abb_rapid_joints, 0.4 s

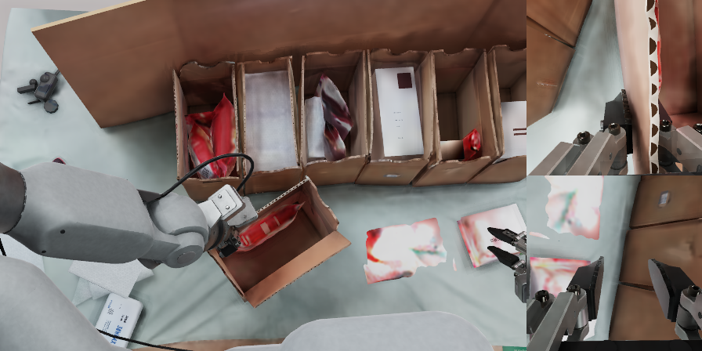R joints -145 36 72 115 -30 32 -11, 245 -345 144, 56 48 -67, 70 16 70, 40. L joints 129 54 -54 -129 -99 16 -20, 291 119 124, 13 -22 -97, -87 -49 -1, 5. Camera 97 77 1275, 25 -1 -97, -6 -100 0
T_ROB_R: MoveAbsJ [-145.3,36.0,72.3,114.9,-29.7,32.2,-11.1], vmax, fine, tool0;
T_ROB_R: g_MoveTo 40.2;
T_ROB_L: MoveAbsJ [129.3,54.4,-54.0,-128.8,-98.9,16.1,-19.7], vmax, fine, tool0;
T_ROB_L: g_MoveTo 5.5;

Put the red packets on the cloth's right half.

T_ROB_R: MoveAbsJ [-149.3,25.5,82.4,126.2,-14.4,24.6,-27.5], vmax, fine, tool0;
T_ROB_R: g_MoveTo 39.7;
T_ROB_L: g_MoveTo 0.0;
